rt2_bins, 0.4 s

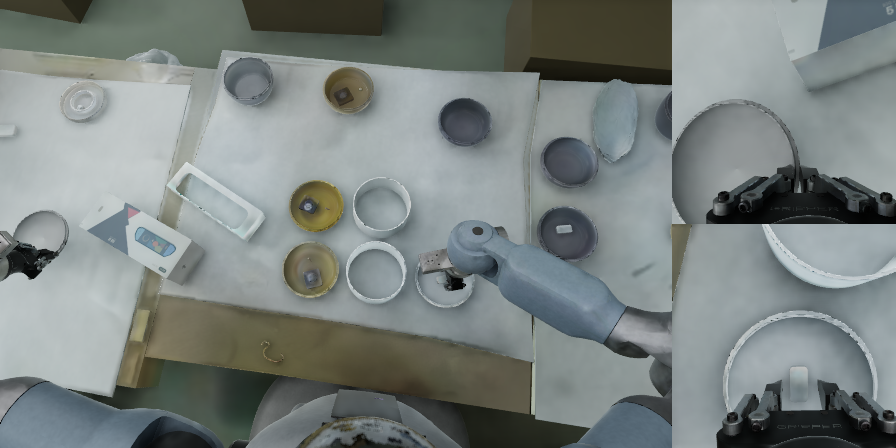R 378 -170 18, 0 0 -100, 96 27 0, 34. L 328 787 70, 35 3 -94, -61 -75 -25, 8. Camera 142 13 1132, 30 8 -95, 11 -99 -5

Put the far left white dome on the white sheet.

0 132 121 158 128 128 128 168 130 111 157 129 128 121 255
